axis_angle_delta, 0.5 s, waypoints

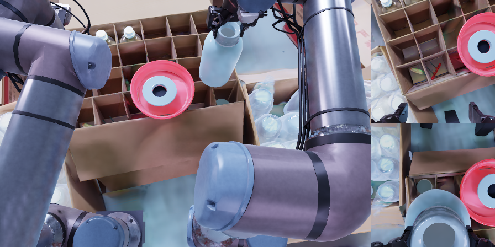R 563 -147 676, 0 6 -100, -9 99 6, 75. L 390 270 717, 0 4 -100, -16 -99 -4, 88. Camera 36 -1 1291, 36 -2 -93, -3 -100 1

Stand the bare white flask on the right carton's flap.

right position: -1.1 -2.7 0.4; rotation: -0.20 -0.98 -0.05 0.1; gripper: 6.5
left position: 0.0 0.0 0.0
